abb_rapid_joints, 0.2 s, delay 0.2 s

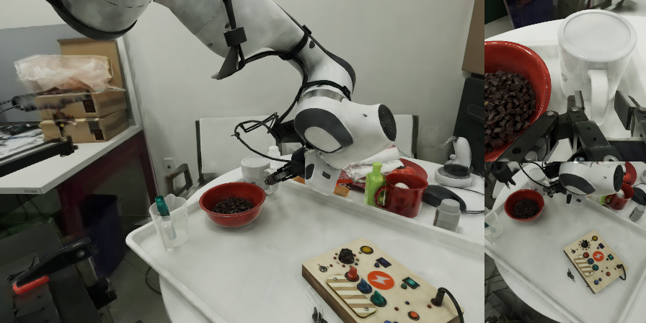R joints 13 74 -27 -72 87 100 40, 679 127 68, 0 82 -57, 100 0 -1, 38. Camera 159 -362 425, 60 70 -39, 74 -67 -8
MoveAbsJ [12.9,73.6,-27.1,-71.9,86.9,100.1,39.6], vmax, fine, tool0;
g_MoveTo 38.1;

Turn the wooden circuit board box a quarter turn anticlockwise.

MoveAbsJ [19.5,64.6,-36.8,-85.2,79.4,105.0,37.6], vmax, fine, tool0;
g_MoveTo 47.9;
